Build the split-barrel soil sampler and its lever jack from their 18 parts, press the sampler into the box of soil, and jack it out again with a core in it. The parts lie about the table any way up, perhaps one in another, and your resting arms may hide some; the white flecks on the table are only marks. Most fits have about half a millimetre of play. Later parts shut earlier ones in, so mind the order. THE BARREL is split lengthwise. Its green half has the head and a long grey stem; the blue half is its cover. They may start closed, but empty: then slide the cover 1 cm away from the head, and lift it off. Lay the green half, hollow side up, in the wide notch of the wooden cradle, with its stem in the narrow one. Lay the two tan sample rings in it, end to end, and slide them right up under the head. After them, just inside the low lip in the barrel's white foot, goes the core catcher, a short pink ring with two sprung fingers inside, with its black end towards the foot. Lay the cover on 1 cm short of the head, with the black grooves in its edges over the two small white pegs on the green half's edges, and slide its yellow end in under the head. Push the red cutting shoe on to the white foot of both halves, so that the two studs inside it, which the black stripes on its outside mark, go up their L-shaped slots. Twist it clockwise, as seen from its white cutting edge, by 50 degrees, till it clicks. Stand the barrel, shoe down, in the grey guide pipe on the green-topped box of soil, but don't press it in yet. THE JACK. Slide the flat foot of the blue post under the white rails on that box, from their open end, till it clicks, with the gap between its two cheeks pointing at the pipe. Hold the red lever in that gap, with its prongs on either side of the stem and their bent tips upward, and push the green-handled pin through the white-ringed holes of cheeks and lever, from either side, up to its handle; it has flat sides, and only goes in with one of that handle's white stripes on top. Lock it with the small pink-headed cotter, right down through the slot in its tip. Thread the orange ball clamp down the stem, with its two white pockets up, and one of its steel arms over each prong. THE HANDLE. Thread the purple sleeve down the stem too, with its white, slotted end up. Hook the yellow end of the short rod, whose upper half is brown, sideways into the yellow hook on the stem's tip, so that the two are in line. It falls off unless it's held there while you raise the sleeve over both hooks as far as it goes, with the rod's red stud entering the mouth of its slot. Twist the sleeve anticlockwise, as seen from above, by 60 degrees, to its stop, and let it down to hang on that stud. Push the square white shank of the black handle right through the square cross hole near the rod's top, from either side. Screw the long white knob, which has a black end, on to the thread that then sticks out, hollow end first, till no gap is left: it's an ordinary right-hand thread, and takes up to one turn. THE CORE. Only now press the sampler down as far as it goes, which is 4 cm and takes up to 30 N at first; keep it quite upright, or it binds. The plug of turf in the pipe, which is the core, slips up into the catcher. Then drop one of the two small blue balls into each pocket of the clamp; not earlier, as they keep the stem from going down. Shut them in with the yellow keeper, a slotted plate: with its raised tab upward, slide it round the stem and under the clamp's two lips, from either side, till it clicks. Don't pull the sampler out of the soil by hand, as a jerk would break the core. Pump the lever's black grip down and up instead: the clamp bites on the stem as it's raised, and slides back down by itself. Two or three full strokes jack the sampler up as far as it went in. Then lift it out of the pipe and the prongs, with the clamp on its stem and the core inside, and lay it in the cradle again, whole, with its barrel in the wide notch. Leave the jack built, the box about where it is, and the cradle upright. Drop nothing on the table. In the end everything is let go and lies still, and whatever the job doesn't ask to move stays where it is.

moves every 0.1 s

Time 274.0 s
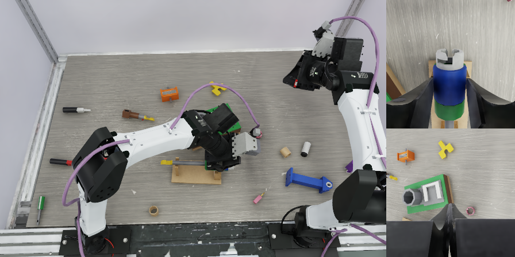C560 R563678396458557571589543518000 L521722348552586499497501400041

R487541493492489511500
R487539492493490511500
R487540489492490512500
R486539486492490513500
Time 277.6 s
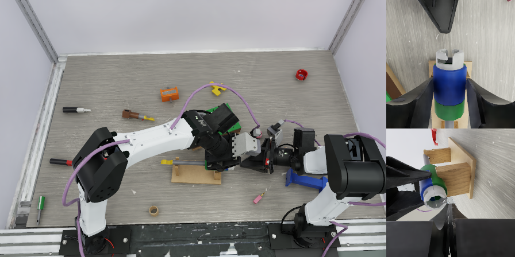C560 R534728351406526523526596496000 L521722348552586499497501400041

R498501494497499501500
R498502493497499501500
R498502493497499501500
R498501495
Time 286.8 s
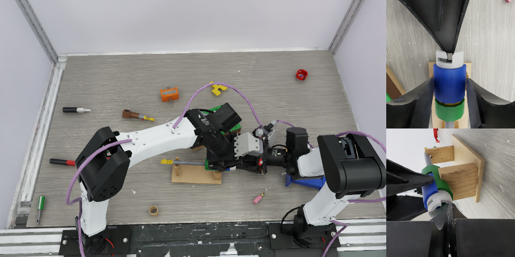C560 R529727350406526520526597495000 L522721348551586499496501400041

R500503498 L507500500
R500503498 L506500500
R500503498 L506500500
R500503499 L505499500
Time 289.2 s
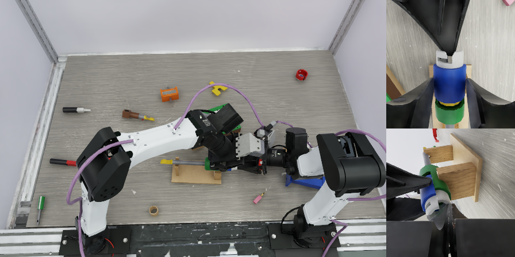C560 R529728349406526519526596493000 L524721348551586499495502400041

L501481502500500499490
L501481502
L500482502
L500484502
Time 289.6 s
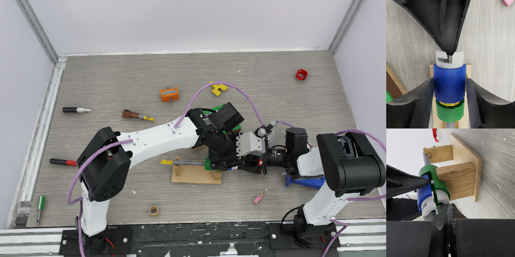C560 R529728349406527519526596493000 L524720348551586499496502400041

L500485502
L500485502
L500484502
L500486502
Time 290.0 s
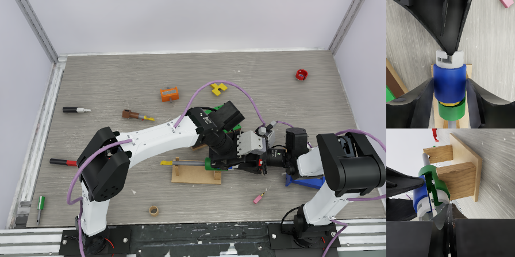C560 R529728349406527519526596493000 L525718349552585500496503400041

L499490500
L494498496
L492502494498501502490
L492502494498501502490
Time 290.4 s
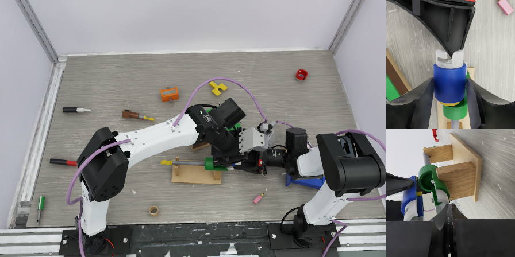C560 R529728349406527519526596493000 L526716349554584501496504400041

L493502494498501502490
L493502494498501502490
L494501495
L495501497
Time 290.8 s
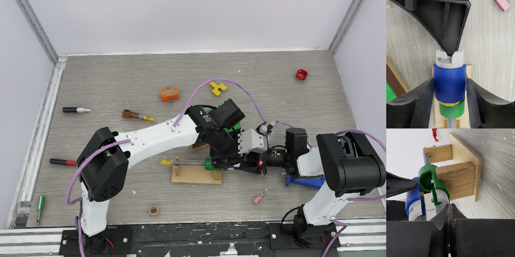C560 R529728349406527519526596493000 L525717348552585499495502400041

L497499499
hold
hold
hold
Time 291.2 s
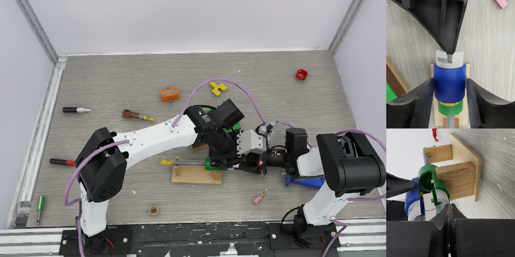C560 R529728349406527519526596493000 L524716348552585499494502400041

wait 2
R504496503502500501500 L504493501
R508494506503500502500 L506486501501500498490
R516496508503501500500 L506480501
R522498509503502498500 L507475502
R527504519503502491500 L503470505
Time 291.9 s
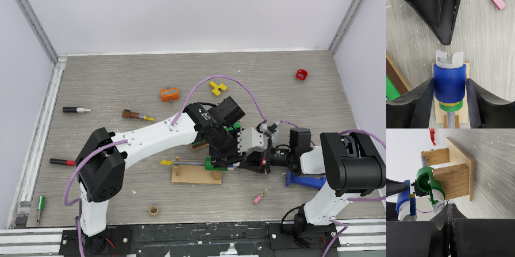C560 R533729351407529522528596493000 L524713348552585499494502400041

R527508526504501484500 L499468508501498498490
R520507521503500485500 L498475507
R518509518502499481540 L489476513500496500490
R518512514500498478540 L481475520500494500490
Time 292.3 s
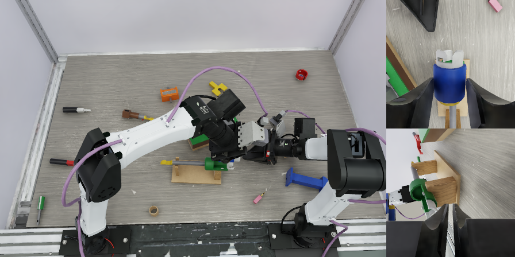C560 R538731359411540524541591498022 L523707349553585499496502400041

R521510519500497475540 L473481527500491501490
R523507523502496472512 L467488530500490501490
R523506517500495472508 L466496530500490501490
R523507511498494471500 L466504529500490501490
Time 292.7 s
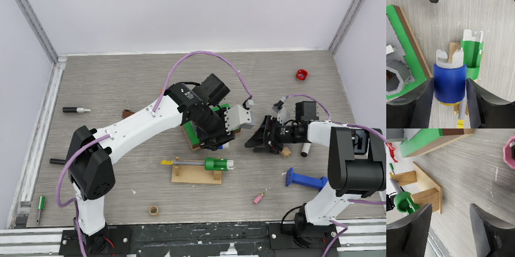C560 R544731368423558525561579505049 L514703358552585505506502400041

R523505506497493471500 L465512526499491501490
R524503504496492471500 L467516525499491501490
R526499501496491471500 L469515526500491499490
R527496500496490472500 L471513527502491498490
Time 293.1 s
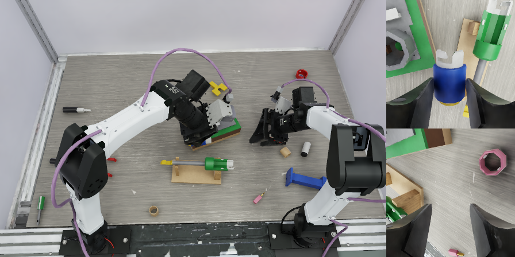C560 R549730372438576522578561512049 L501709363548587507516499401041

R528493497496489472500 L472513527503491497490
R529491495495488472500 L472513526504491497490
R531489492495487472500 L472515525504491497490
R532488491494487472500 L471516523503491497490
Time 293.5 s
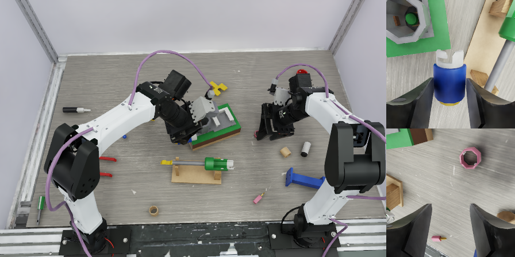C560 R556726374456588517589540521049 L490714368547587512526499403041

R533486489494486473500 L470517522503491497490
R533485488493486473500 L470517521504491497490
R534485488493485473500 L470518519504492497490
R534485488493485473500 L470518518504492497490
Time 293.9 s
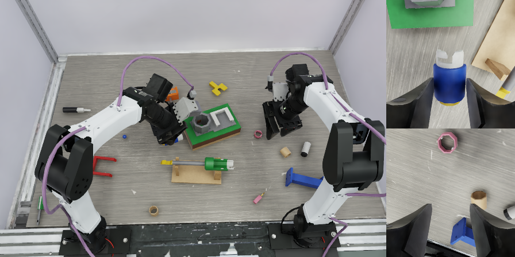C560 R563722374476596511592519533049 L479721371546587516535498406041

R533494486491484475500 L471519516504492497490
R530500484490485478500 L474520515504492497490
R524503485490488483500 L482515513504495498490
R519508487492491487500 L488513512504496498490
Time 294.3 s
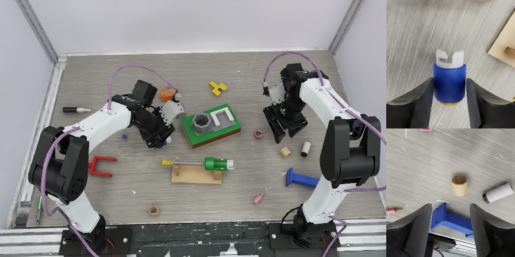C560 R569722372491600504590506543049 L470727371545587519542498409041

R514509491495493491500 L493512512505497498490
R511511493497494493500 L493514510504497498490
R509512493497496494500 L494512509503498498490
R507511494497497495500 L497509510503498498490
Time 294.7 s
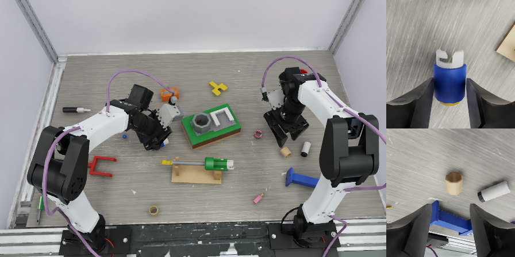C560 R572725370497600501588503548049 L467731372545587521545499410041

R506509496498498496500 L499508510503499498490
R506508497498499497500 L501510508
R506508496498500497500 L500512507
R505506497498500497500 L500513507
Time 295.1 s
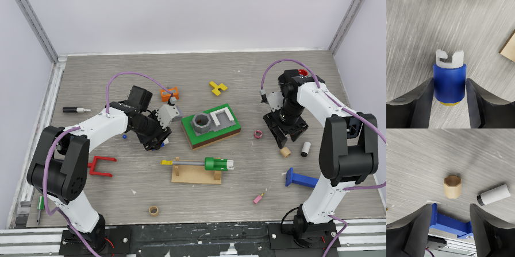C560 R572727370497600501587502549049 L467732372546586523545500410041

R505504496498500497500 L500514507
R505502496498500497500 L500513506
R505501496498500497500 L499512506
R505501495498500497500 L499511505
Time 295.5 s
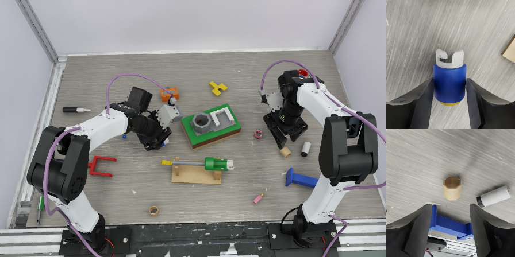C560 R572728370498600501587502549049 L467733373546585525544502410041

R505501495498500498500 L499511504
R505501496498500498500 L499512504
R503500497 L499512504
R503499497 L499511503
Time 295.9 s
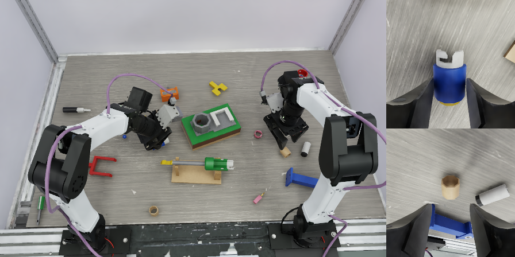C560 R573728370499600501587500550049 L467734374546585524545501411041

R502500498 L499508502
R501500498 L500503501
hold
hold
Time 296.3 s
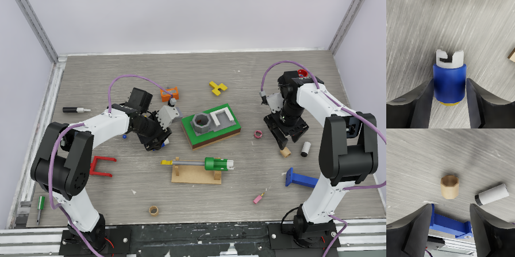C560 R573728370500600501587500550049 L467736374546585524545501411041

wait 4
L500502500
L500505500
L500508500
L500509499
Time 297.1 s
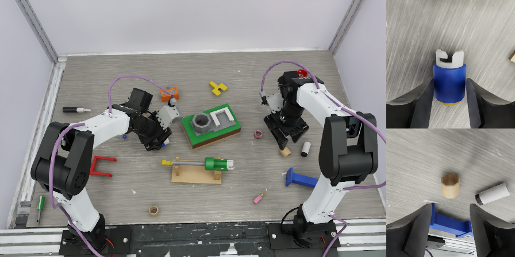C560 R574728369500600500587500550049 L467737374546585524545501411041

L500510499499500500490
L500507500
L500505500
L500503500
